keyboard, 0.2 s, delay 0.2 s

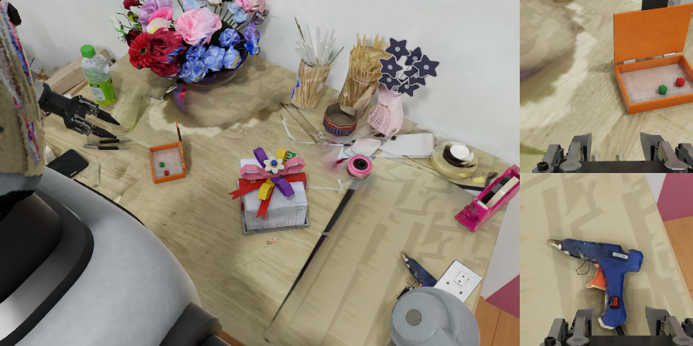R 305 745 236, 35 87 35, 72 -1 -70, 46. L -378 773 706, 75 67 4, 5 1 -100, 45. Camera 848, 0 81 59, 100 0 0

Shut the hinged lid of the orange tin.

L> d10 r6 s2 j2
